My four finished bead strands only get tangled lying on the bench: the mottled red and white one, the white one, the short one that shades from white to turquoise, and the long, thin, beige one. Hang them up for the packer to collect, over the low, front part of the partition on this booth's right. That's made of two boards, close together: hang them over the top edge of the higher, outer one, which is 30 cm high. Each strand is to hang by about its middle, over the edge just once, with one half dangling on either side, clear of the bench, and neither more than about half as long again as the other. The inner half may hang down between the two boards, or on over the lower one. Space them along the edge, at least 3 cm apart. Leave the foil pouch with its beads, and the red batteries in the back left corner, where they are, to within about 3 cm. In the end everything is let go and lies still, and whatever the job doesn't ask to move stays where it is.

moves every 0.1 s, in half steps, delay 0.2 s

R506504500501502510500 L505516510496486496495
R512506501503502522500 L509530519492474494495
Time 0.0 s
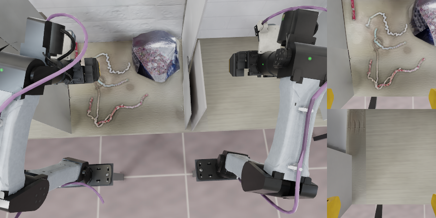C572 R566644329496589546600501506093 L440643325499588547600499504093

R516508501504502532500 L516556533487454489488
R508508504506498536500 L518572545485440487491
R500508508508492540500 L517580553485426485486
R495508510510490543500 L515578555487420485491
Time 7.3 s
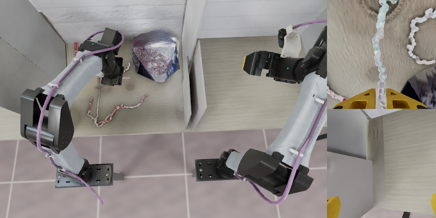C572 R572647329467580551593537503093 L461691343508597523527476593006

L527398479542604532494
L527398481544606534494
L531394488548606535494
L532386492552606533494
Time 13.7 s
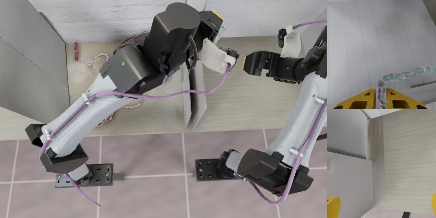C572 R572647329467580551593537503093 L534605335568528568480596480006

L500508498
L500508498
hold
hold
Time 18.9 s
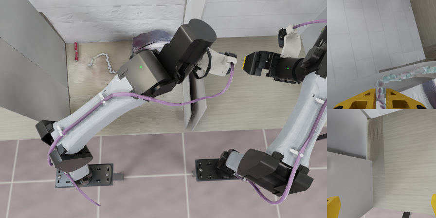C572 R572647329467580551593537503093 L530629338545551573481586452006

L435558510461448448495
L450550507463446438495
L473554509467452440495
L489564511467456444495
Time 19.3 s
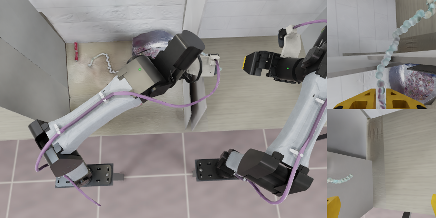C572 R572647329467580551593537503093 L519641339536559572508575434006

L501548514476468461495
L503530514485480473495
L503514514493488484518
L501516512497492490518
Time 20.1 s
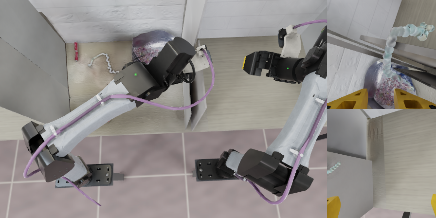C572 R572647329467580551593537503093 L517648339537561570536560429022

L502508502
L502508500
L502506500
hold
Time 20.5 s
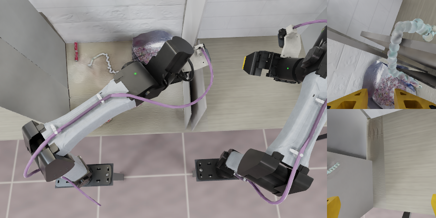C572 R572647329467580551593537503093 L517649340537560571538560429022

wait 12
L471492486
L442482471500498500500
L404488469493474490500
L375478473489450477500
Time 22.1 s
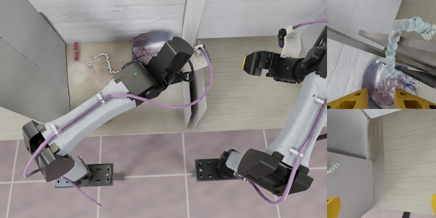C572 R572647329467580551593537503093 L516651339537562569537559428022

L380490493486426467500
L391518510480412465500
L405544523476404467500
L408560525472400466500
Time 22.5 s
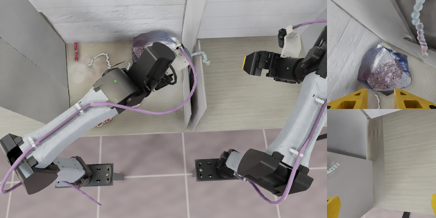C572 R572647329467580551593537503093 L500649338526562574566544440022

L410566529472398468500
L414564529472398468500
L414550527476398467500
L414540525478398465500
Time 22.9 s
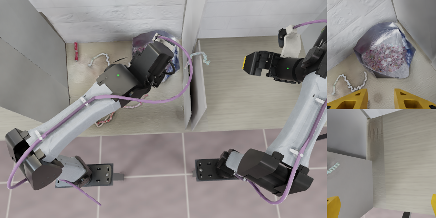C572 R572647329467580551593537503093 L491660343504572569593523471022

L415542521478398467500
L415546517476398469500
L419552514474400469500
L421554508470402468500
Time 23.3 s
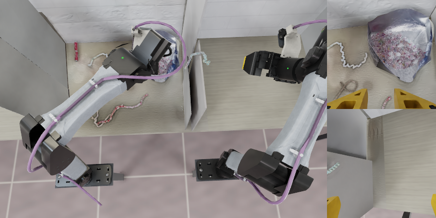C572 R572647329467580551593537503093 L482666348489579561599505511022

L426556504468404466500
L428556500468404466500
L430558496466406466500
L432558492464406466500
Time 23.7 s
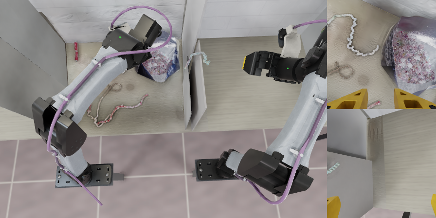C572 R572647329467580551593537503093 L470675355481589541578489561022

L436558493462408466505
L438558491462408466505
L441570489462408464500
L443582485462410462500
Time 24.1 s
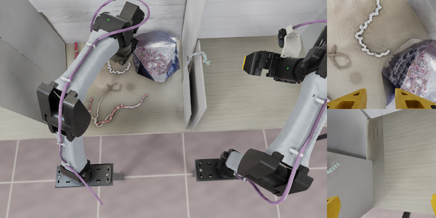C572 R572647329467580551593537503093 L462682360485596525545484588027

L453604483470422464500
L465622482478434469500
L487616479485458479500
L503590488495476486500
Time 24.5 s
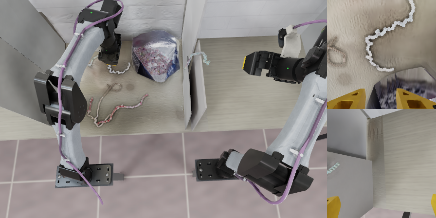C572 R572647329467580551593537503093 L452696361497600509503491600027

L506550498500488492500
L504526496498494496500
L499512490494496500500
L495512482492498502500
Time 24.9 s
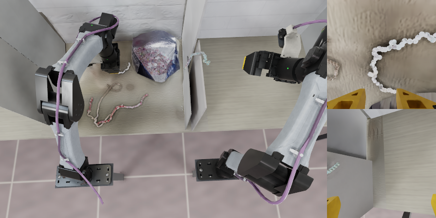C572 R572647329467580551593537503093 L453706361503599511494490599027

L493512476488498503500
L493512474488498503500
L493512474488498503500
L493512474488498503500
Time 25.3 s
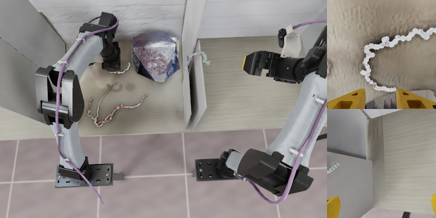C572 R572647329467580551593537503093 L454707362504599512493488599027

L493510478490500503500
L495506484492500504500
L497504490
L498502496
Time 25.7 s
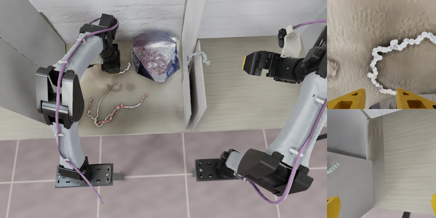C572 R572647329467580551593537503093 L453707360503600508492492599027

L498502500
hold
L500500504
L500498504
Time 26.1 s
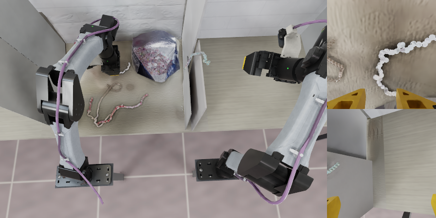C572 R572647329467580551593537503093 L453708359502600506492494600027

L500498504
L498498504
L498498504
L498498504
L500498504
L500498504
L500498504
L500498504
L500498504
L498512504498500500500
L496526506494500500500
L496536504492502502500
L498536506494502502500
L498524508496502500500
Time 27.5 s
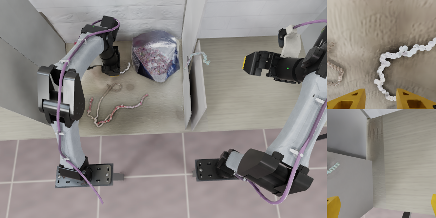C572 R572647329467580551593537503093 L452712358501600503492497600027

L497514510
L499510512500502500500
L499508512
L499510512
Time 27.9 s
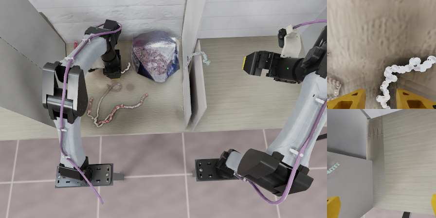C572 R572647329467580551593537503093 L452716358500600499492501600027

L497510510500502500500
L497512510
L497514510500502500500
L497514510
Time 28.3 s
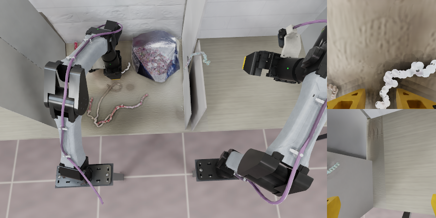C572 R572647329467580551593537503093 L452717358500600498492502600027

L497514510500502500473
L498514508500502500473
L498514502498502500489
L498512500496502500495
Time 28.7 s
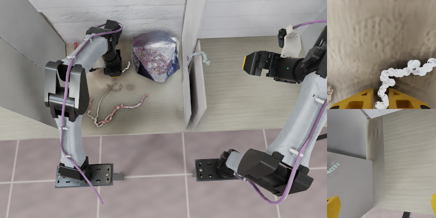C572 R572647329467580551593537503093 L452717359500600500492500600006

L498514500496502500495
L498512500496502500495
L498512500
L498512500
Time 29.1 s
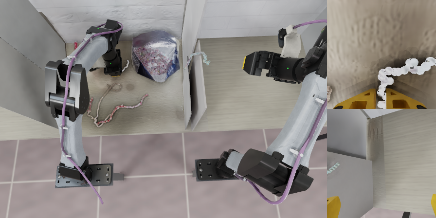C572 R572647329467580551593537503093 L452717359500600499492501600006

L498512500
L498512500
L498512500
L498512500
L498512500
L498512500
L494470496508514498495
L492426492518526499495
L489372485534542500495
L487318481548554501495
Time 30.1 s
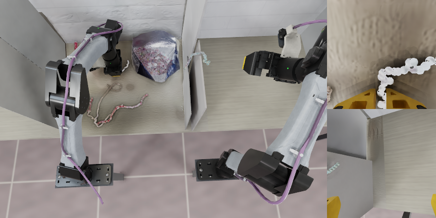C572 R572647329467580551593537503093 L452716357499600499499501600006

L497280488562568503495
L505272488570576508495
L517298479567584516495
L530324470563588523495
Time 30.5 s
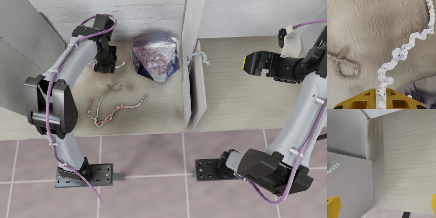C572 R572647329467580551593537503093 L450690355502598522523479595006

L544342470560590529495
L550346473562590533495
L553348475564590536495
L556350473566588536495
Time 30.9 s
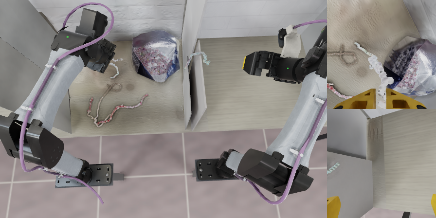C572 R572647329467580551593537503093 L456668349506590544562462569006

L558350473568588538495
L558346473572588536495
L559340475574586536495
L561330475578584534495
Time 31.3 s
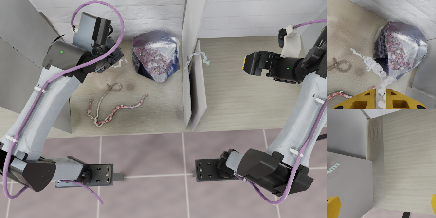C572 R572647329467580551593537503093 L466651343516578560592466519006

L567322476582582537495
L572314474586582537495
L572312470590578537495
L570314468592572537495
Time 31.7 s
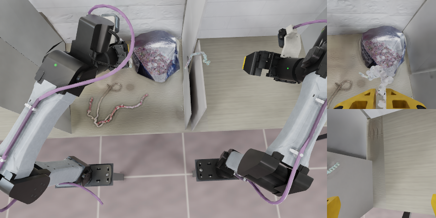C572 R572647329467580551593537503093 L477636340530566569595487472006

L568316466596568537495
L568314466598564537495
L566314468602560538495
L566314468604556536495
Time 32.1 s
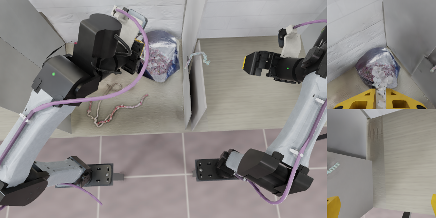C572 R572647329467580551593537503093 L488623336542553574580518442006

L570324470604554538495
L572330470602552538495
L582336472602552536495
L588336469602554534495
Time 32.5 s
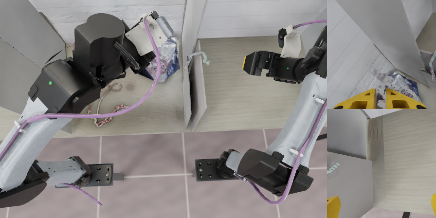C572 R572647329467580551593537503093 L500605332555534576551559437006

L606344466599554525495
L620348462595554517495
L628370465584548503495
L630386471573542492495
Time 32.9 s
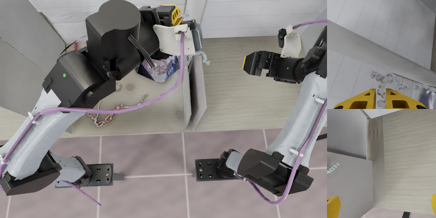C572 R572647329467580551593537503093 L517592332567520571520588457006

L602402473555534481495
L578404472544526472495
L534402468534520472495
L508394462530516470495
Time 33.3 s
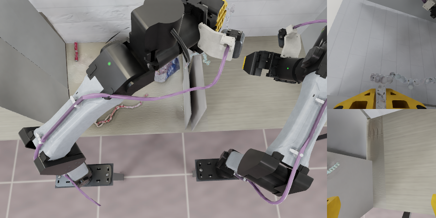C572 R572647329467580551593537503093 L538592334577510563509596473006

L492392462526514469495
L488398463524512471495
L486406463521512475495
L486410463519512477495
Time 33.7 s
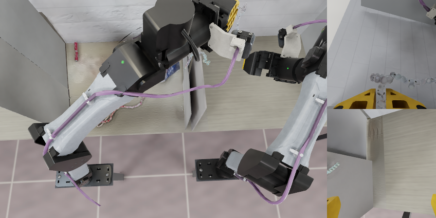C572 R572647329467580551593537503093 L540589333579506561511597477006

L486416465517510477495
L484424469515506479495
L483442477511504485495
L483458485507500488495
